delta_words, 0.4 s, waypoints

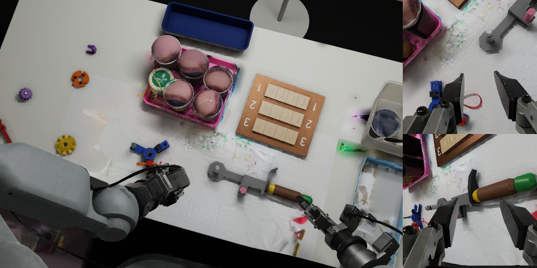R 249 1205 102, -38 71 60, 62 67 -40, 48. L -48 1175 169, 37 86 35, 47 16 -87, 32. Camera 1317, 0 97 22, 100 0 0

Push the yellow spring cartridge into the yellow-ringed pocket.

R left 6 down 17 away 13 tipnear 19 cw 22 tipleft 10 L left 123 down 4 near 13 tipaway 4 ccw 23 tipright 7 open 1
